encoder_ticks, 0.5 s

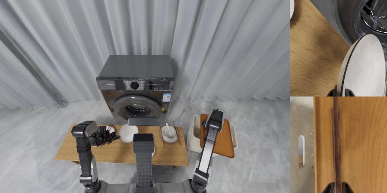R joints -33 126 -95 39 13 -13, 356 -554 413, 1 -1 -100, -32 -95 1, 4. L joints -2 101 -15 -48 -38 -39, 281 223 450, 36 -62 -69, 32 -61 72, 5. Camera -90 -29 1393, 66 2 -75, 0 -100 -3
1668,3486,964,2489,2197,1898,4,2029,3201,1878,1499,1613,1599,5

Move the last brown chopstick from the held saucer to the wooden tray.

1659,3532,938,2478,2202,1892,0,2109,3200,1886,1533,1569,1642,0
